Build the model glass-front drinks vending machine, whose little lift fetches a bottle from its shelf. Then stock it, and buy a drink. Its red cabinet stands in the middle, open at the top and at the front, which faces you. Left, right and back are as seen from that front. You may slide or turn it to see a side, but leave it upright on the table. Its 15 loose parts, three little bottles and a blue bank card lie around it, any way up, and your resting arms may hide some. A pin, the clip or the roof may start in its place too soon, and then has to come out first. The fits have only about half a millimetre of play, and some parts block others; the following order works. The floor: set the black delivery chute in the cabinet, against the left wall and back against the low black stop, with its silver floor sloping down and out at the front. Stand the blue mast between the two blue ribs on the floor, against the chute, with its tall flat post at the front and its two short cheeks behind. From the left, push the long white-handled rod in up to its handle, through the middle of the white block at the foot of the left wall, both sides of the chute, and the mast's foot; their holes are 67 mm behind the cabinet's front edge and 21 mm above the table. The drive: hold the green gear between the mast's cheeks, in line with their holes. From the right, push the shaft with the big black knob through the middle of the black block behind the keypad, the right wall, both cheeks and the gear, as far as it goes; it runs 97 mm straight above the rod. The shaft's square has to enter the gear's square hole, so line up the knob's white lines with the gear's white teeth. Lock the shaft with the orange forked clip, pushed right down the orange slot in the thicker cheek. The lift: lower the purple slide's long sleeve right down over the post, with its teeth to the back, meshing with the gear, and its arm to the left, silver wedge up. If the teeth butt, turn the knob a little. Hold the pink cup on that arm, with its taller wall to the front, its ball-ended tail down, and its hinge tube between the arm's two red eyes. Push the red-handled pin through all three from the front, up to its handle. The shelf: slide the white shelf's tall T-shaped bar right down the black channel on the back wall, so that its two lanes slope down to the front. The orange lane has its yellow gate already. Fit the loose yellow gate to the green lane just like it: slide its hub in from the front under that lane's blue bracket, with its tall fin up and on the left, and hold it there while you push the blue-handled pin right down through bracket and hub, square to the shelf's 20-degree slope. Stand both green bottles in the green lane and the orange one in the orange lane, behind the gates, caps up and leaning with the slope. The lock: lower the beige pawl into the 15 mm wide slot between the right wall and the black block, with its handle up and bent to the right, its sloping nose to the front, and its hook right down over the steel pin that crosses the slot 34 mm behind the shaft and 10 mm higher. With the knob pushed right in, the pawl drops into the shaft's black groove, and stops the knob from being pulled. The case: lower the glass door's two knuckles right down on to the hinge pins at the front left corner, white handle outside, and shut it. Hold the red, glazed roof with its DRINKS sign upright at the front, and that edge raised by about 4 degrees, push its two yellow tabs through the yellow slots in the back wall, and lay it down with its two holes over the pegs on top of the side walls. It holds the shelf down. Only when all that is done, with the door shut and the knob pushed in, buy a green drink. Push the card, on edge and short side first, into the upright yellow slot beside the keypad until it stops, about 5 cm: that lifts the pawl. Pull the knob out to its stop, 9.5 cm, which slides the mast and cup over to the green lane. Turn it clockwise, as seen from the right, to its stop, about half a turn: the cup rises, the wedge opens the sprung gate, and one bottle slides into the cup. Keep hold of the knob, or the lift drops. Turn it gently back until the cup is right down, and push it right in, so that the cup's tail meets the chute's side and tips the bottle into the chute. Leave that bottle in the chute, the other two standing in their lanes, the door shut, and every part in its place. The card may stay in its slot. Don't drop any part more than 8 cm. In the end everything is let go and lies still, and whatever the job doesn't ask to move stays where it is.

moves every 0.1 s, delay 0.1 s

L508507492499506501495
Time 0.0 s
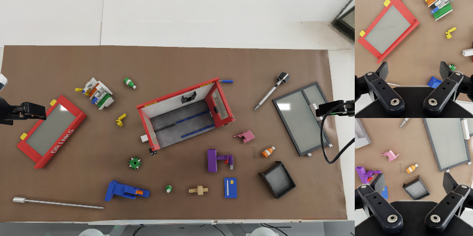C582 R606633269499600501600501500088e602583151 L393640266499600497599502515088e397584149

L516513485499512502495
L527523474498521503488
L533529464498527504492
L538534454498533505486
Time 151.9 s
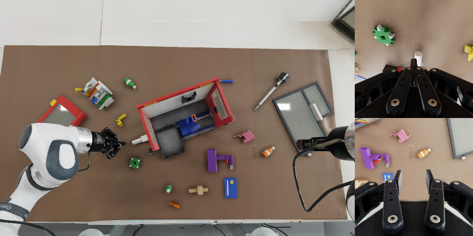C582 R590639248500600500600500505040e605582130 L443706249554584495467526591000e400585152

L496495494
L499496496
L499498496
L499498497
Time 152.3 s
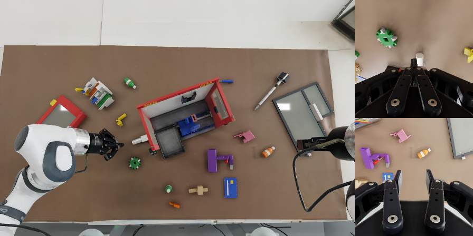C582 R590639248500600500600500505040e605582130 L442705248554584495467527591000e400585151

L499498497
L499498497
L499498497
L499498497
L499498497
L500498497
L500498498
L500498498
hold
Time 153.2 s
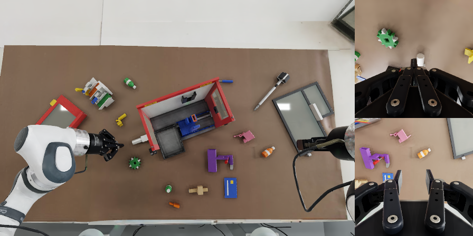C582 R590639248500600500600500505040e605582130 L442705247554584495467527591000e400585150

hold
hold
hold
R488506497500495500500 L494491498502507502514
R476512493499490500500 L488482497505515503505
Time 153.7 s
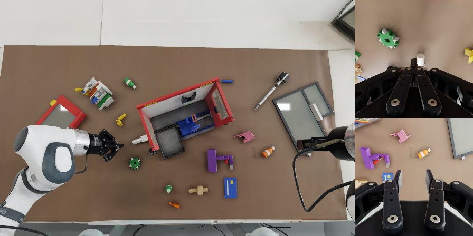C582 R590639248500600500600500505040e605582130 L441704247553585494468526591001e400584150

R459521487499484500506 L479468497508525504510
R448530483500480499506 L473457500511532504500
R439537478500477499509 L467449501513539504511
R434541474501474500500 L465445501515543504506
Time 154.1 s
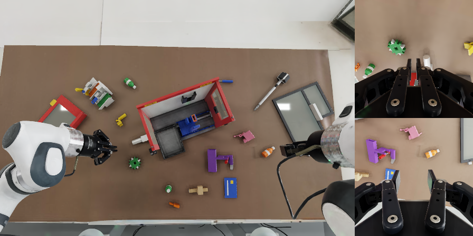C582 R578643245500600499598500520046e604582130 L435696244546588487489520597011e399584145

R432541470501473500505 L464443501515546505511
R432541468501472501500 L464443501515548505506
R433540467501472501505 L464443502515549505511
R434540467501472501500 L465444502515549505505
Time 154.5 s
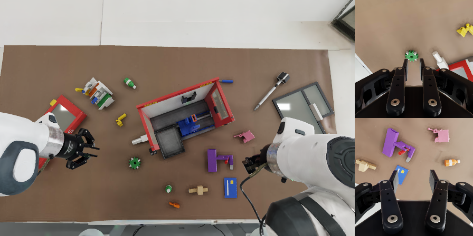C582 R556655237501600498589500546051e603582129 L423679241532593482532507594023e398583138

R434540469501472500505 L465445502515549505510
R433541470501472500500 L465445502515550506505
R431542473500472500500 L466444502515550506511
R429543476499471500500 L467443501514550506507
